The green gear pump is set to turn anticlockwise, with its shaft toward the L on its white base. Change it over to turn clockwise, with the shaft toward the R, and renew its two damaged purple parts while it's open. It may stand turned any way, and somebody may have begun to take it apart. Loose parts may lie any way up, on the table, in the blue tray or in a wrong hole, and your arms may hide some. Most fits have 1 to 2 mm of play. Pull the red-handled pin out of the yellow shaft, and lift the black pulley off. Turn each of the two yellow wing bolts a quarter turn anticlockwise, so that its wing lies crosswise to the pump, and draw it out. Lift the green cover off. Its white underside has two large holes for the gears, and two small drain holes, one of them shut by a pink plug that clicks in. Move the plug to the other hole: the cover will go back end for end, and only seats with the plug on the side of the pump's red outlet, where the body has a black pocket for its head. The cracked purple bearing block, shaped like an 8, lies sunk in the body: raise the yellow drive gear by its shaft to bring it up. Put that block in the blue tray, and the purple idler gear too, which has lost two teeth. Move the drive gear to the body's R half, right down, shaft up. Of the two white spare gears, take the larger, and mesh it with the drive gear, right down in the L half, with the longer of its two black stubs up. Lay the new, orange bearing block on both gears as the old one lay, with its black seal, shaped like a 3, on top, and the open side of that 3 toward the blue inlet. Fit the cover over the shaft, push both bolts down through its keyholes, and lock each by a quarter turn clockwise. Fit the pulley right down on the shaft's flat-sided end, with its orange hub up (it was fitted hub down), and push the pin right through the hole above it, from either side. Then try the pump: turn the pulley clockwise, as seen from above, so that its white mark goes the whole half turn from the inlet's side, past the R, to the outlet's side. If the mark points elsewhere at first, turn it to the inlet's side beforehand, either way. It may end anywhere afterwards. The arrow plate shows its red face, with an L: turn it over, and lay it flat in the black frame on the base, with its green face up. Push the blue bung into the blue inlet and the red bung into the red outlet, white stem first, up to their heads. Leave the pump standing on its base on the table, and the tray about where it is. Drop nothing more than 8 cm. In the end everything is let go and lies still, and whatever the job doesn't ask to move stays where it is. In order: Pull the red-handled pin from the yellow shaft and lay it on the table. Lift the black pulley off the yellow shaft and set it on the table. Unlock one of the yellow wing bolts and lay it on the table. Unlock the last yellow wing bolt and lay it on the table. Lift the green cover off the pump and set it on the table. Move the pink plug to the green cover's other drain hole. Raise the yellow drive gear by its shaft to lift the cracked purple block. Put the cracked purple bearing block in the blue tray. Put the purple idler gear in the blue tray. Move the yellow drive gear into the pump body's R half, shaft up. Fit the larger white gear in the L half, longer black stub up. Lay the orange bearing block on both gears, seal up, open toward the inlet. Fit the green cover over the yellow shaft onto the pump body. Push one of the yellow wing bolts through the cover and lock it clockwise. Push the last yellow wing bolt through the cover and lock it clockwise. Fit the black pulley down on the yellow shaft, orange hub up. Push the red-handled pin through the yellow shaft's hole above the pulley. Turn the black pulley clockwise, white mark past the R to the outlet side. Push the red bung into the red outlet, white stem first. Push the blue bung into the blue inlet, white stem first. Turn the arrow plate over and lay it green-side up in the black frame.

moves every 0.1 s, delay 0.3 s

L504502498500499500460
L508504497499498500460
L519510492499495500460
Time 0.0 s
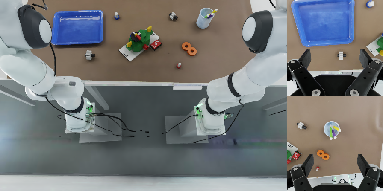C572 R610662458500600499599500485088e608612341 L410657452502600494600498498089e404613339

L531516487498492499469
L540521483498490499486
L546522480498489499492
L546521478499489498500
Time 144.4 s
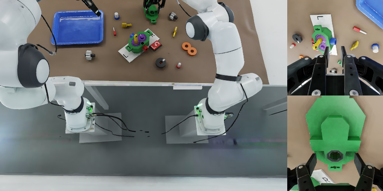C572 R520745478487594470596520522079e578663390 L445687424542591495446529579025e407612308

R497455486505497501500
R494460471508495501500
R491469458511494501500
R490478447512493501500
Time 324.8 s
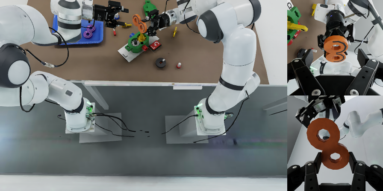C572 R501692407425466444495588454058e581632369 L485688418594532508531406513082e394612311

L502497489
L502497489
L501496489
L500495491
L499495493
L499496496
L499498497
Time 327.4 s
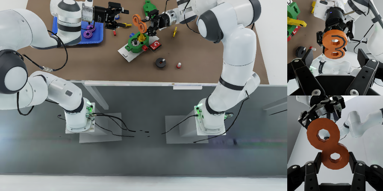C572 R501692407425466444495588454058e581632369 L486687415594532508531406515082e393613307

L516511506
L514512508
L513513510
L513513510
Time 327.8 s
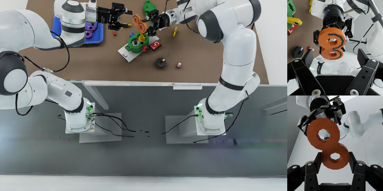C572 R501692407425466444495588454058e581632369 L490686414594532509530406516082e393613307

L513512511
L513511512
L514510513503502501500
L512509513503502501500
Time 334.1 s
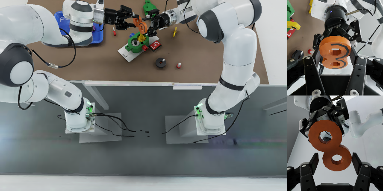C572 R501692407425467443495589454071e581632369 L497691416594533508531406514058e397612314

L496498502
L496498502
L497498501
L498499500
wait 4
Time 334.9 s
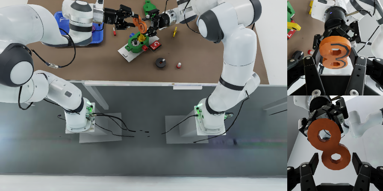C572 R501692407425467443495589454071e581632369 L496691416594533509531406514058e397612314

hold
R503502503
R507504506
R515508512
R522511517
R532513520502498496500
R540513521505497493500
R540507513510496487500 L501500500499502501490
R536499506514496483500 L501500500499503502490
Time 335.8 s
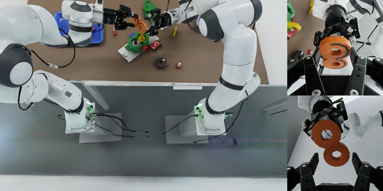C572 R505694411422467446495589454071e583632370 L496691416594532509531406514058e397612313

R530494498516496480500 L502502501500506506490
R525489494518496478500 L502503501500510510490
R523486490519497477500 L504503503500514514490
R522487489518498477500 L505505506500516517490
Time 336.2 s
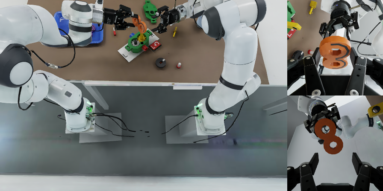C572 R515698416420481443506592461071e586631370 L496691416594533508532406514058e397612313

R523488487518499477500 L506508510500518519490
R525491486517499478500 L507513513500519520490
R526492485517499479500 L508517515499520521490
R527492485516499479500 L509520516499520522490
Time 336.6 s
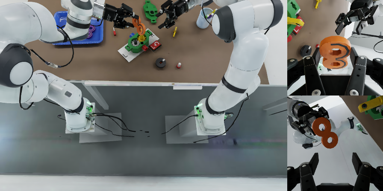C572 R523694417421514441531593480071e593621359 L495689414588547497547412506058e398612315

R527493485516499479500 L509521517499520523490
R527492486517499479500 L509521517499520523490
R528492486517499479500 L508520516498519523490
R527492486517499479500 L507520516498519522490
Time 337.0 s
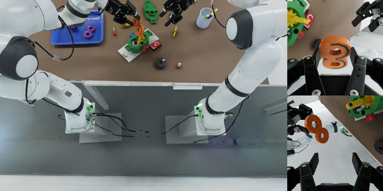C572 R530692416427542445552585495071e600615346 L496691414575563483564423494058e401611321

R527493486517499479500 L505520517498519522490
R526494486517499479500 L505520517498519523490
R526494486516499480500 L505519517498519523490
R526495487516499480500 L505519517498519523490
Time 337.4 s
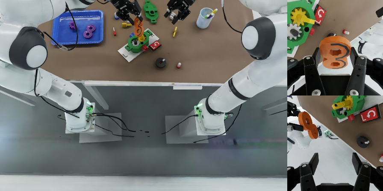C572 R537690416438563453568573507071e607611336 L498692415559576473575436482058e406611329

R525496488515498482500 L506519517499519523490
R523497489513498484500 L506520517499519523490
R519500490510499488500 L506520517499519523490
R517502492507499491500 L506520517498519524490
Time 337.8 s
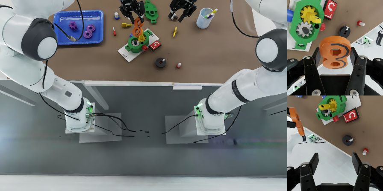C572 R544687414456583467583552519071e614610325 L498694416533587465582455465058e413614339

R514504493504499494500 L505520518498519524490
R512505494502499496500 L505520519499518524490
R511505495502499497500 L505520520499518524490
R510505496501499497500 L505519520499518524490
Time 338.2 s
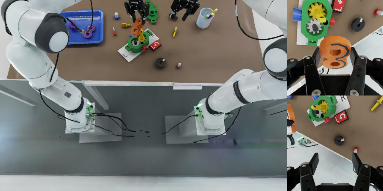C572 R547686413464589473588542523071e617610321 L499696416507592462581472448058e421618348

R510504495501499497500 L505520520499517523490
R509504495 L505522520500516522490
R509504495 L503526519499512516490
R509504495 L501528517499508511490
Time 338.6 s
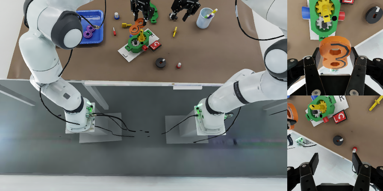C572 R547686413465590474588542523071e617610320 L500697417484592464575487435058e429623356

R510504495 L498528516498504508490
R510504496 L494525514498503506490
R508502495 L493522513499503506490
R507501495 L493521512499503505490
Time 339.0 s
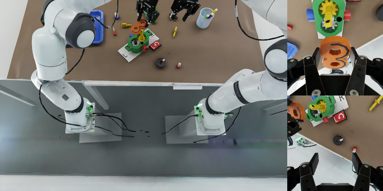C572 R547686413465590474588541523071e617610320 L503702419468589467568498427058e437630361

R506501495 L494522512499503505490
R506501495 L494524511499503504490
R506501495 L494523511499503504490
R505501496 L495522511499503504490
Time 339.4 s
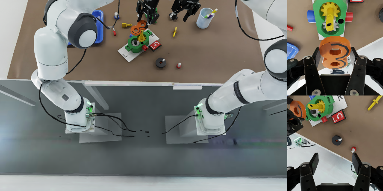C572 R548686413466590474589540523071e617610320 L502704419467589467568498427058e438631362

R504500497 L495520511499503504490
R503500498 L495519511499503504490
L495519511500503504490
L495518511500503504490
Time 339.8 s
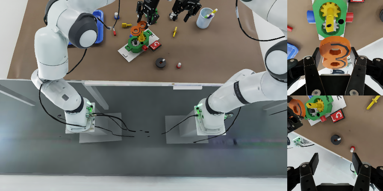C572 R549687412467591474589539524071e617610319 L502705419467588467568498427058e439632362

L495518511500503504490
L495518511499503503490
L495518511499503503490
L495518511499503503490
L495518511499503503490
L495518511499503503490
L496517510499502503490
L498512508
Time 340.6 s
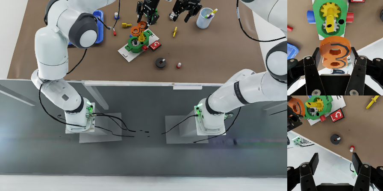C572 R549687412467591474589539524071e618610319 L502705420466588467568499427058e439632363

L500505506
L501499505
L500496504
L500496503
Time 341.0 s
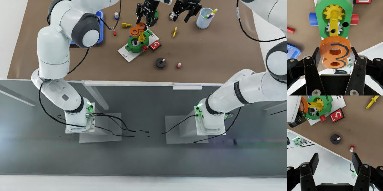C572 R550687412467591474589539524071e618610319 L501710421463587467567500426058e440634364

L499498502
L498499501
L498499500
L498499500
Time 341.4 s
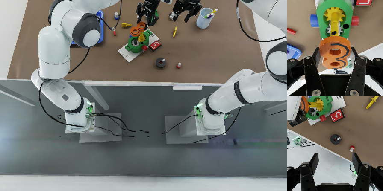C572 R550687412467591474589539524071e618610319 L501710422463587468567501426058e441635365

L498499500
L498499500
L498499500
L498499500
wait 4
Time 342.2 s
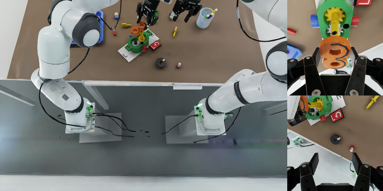C572 R550687412467591474589539524071e618610319 L501710422463587467567500425058e440635365

hold
hold
hold
hold
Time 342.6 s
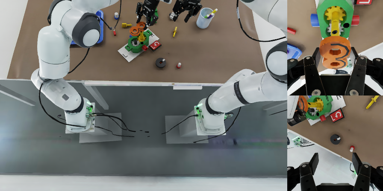C572 R550687412467591474589539524071e618610319 L501709422463587467567500425058e440635365

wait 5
L500503500
L500507500
L500507500
L500509500
L501510501501500499490
L501511501
L501510501
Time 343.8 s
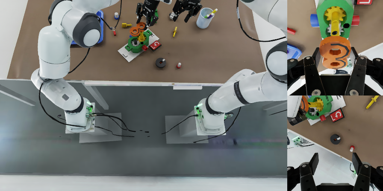C572 R550687411467591474589539524071e618610319 L501711422462586466567500425058e441635366

L500510500
L499510500
L499508500
L499507500
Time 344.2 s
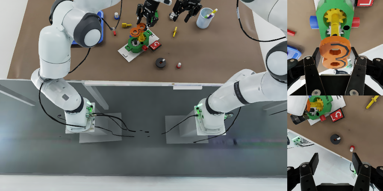C572 R550687411467591474589539524071e618610319 L501712422462586466567500425058e441636366

L499505500
L499505500
L499505500
L499505500
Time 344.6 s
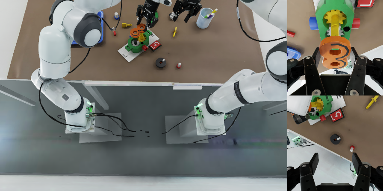C572 R550687411467591474589539524071e618610319 L501714422462586466567500425058e441636366

L499504500
L499504500
L499503499
L498502499
L498501499
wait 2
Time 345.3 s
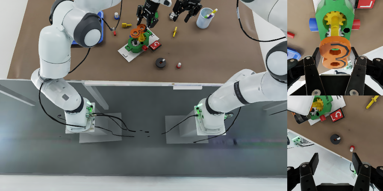C572 R550687411467591474589539524071e618610319 L501714422463587467566500425058e441636366

hold
L498500499
L498499498
L498497498
L498496498
L498496498
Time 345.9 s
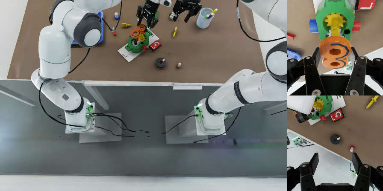C572 R550687411467591474589539524071e618610319 L501716423463587467567500425058e441636366

L498496498
L498496498
L498496498
L499497498
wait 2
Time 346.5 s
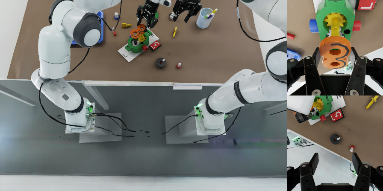C572 R550687411467591474589539524071e618610319 L501715423463587467567500425058e441635366

hold
L501502500
hold
hold
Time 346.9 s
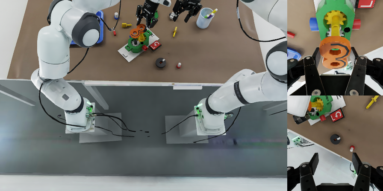C572 R550687411467591474589539524071e618610319 L501714422463587468566500425058e440634365

hold
L501503500
L501504500
L501509500
L501513500
L500517500
L500520501
L500516501
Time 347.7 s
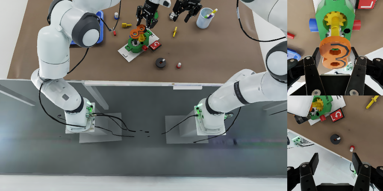C572 R550687411467591474589539524071e618610319 L501716422463587468566500425058e440634365

L501515501
L501514501
L502514502
L502512502
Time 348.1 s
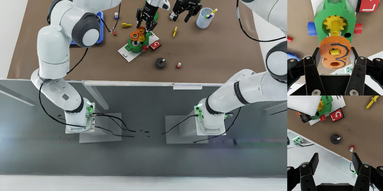C572 R550687411467591474589539524071e618610319 L500720422464587468566500425058e440634365

L502512502
L502513503
L502512503
L502511503
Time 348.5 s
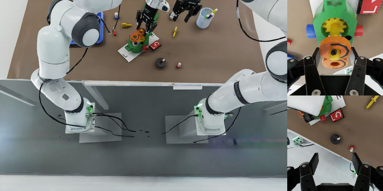C572 R550687412467591474589539524071e618610319 L500723422464587468566500425058e440634365

L502511503
L502509503
L502507503
L502506503
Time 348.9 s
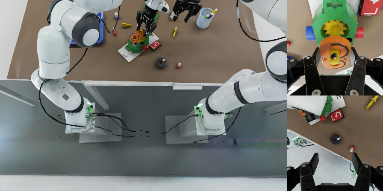C572 R550687412467591474589539524071e618610319 L500725422464588468566500425058e440635365

L503505503
L503505503
L503505503
L503505503
L503505503
L503505503
L503504503
L503502503
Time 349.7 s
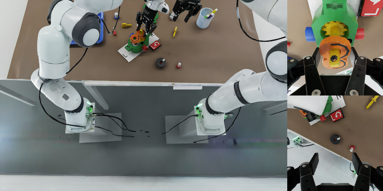C572 R550687412467591474589539524071e618610319 L500726421464587468566500425058e440635366

L502500502
L502498502
L502497501
L502496501
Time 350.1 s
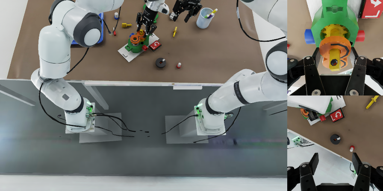C572 R550687412467591474589539524071e618610319 L500727422463587467566500425058e441636366

L501497501
L501497501
L501497501
L501497501
L501497501
L501497501
L501499501
L501501500
L501506500
L501509500
L501509500
L501509500
L501508500
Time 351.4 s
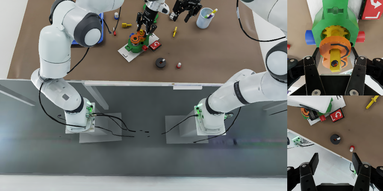C572 R550687412467591474589539524071e618610319 L501728422463587467566500425058e441636367

L500507499
L500507499
L500507499
L500507499
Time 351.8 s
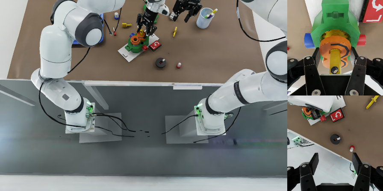C572 R550687412467591474589539524071e618610319 L501730422463587467566500425058e442637368

L499506499
L499504499
L499503499
L499502499
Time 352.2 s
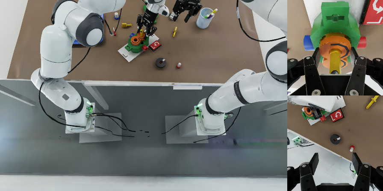C572 R550687412467591474589539524071e618610319 L501732423463587467566500425058e442638368

L499502499
L499502499
L499502499
hold
hold
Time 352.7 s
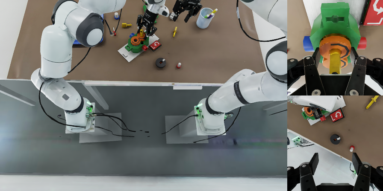C572 R550687412467591474589539524071e618610319 L501732423463587467567500425058e442638368

L499498499
L499497499
L499497499
L499497499
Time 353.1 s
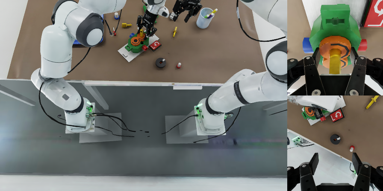C572 R550687412467591474589539524071e618610319 L501734422463587467567500425058e442638368

L499497499
L499497499
L499498499
hold
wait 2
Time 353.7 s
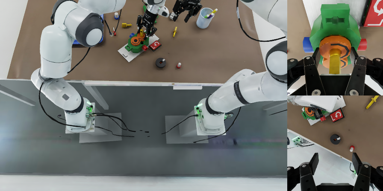C572 R550687412467591474589539524071e618610319 L501733422463587468567500425058e442637368

hold
L499500498
L499500498
L499500498
hold
hold
L500499500
L500499500
L500500500
L500500500
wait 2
L500501500
L500502500
L500503500
L500505500
L500506500
L500505500
L500504500
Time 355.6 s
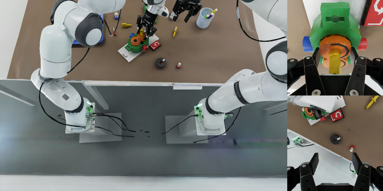C572 R550687412467591474589539524071e618610319 L501733422463587468567500425058e441637367

L500503500
L501502500
hold
hold
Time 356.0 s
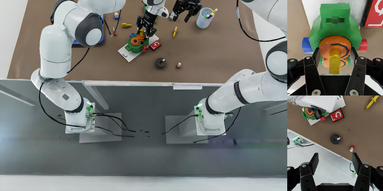C572 R550687412467591474589539524071e618610319 L501734422463587468567500425058e441637367

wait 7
L500501501500500500514
L500501501500500500510
L500501501500500500510
hold
hold
hold
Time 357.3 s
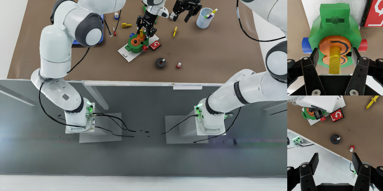C572 R550687412467591474589539524071e618610319 L501734422463587468567500425069e441637368

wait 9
L503496502
L504492504
L508483507
L511474510
R498502503501501500495 L509463509
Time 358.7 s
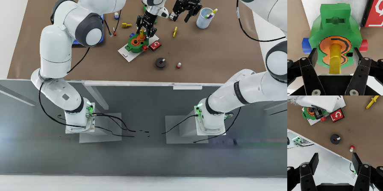C572 R550687412467591474589539524071e618610319 L501734422464587468567500426068e441637368

R497504506502501500495 L506455507
R496505507502501500495 L503460505
R493510514503501500500 L490465498
R490514521504502499500 L478471490499501500500
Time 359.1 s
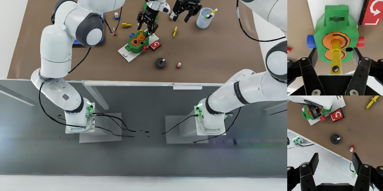C572 R550687412467591474589539524069e618610319 L503727425465588468567500426068e442638368

R488518526505502499500 L466471484
R489515522505502499500 L467474483
R486518527506502499500 L460473478499502499500
R483519532507502499500 L457475475500503499500
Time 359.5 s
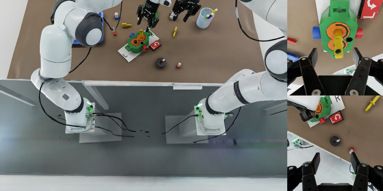C572 R549688414467591476589538524066e617610320 L502718426465588468568501427068e441637367

R480522537508502499500 L453476472500503498500
R482519530506502499500 L461481475500503497500
R481521531506502498500 L459483475500503497500
R479521534507502499500 L457484474500503497500
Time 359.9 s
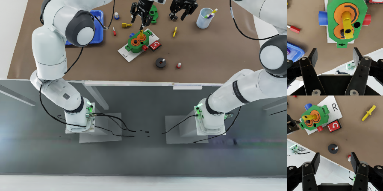C572 R546694423468593482590536524066e613609324 L491711423464588469568502427068e434629362

R478523539508502499500 L454484472500503497500
R481519531507502499500 L462487476500502496500
R480520532507502499500 L460487476500502496500
R479521534507502499500 L458487475500502496500
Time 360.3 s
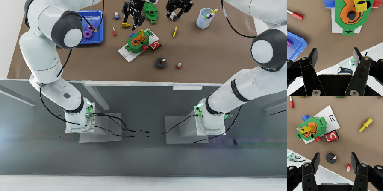C572 R543700431469594488592533524066e608610330 L480707419464588470568503427068e426622354

R477522538508503499500 L454487473500502496500
R480518531507502500500 L462490476500502495500
R480520533507502500500 L461491475500502495500
R479521535507503500500 L459492474500502495500
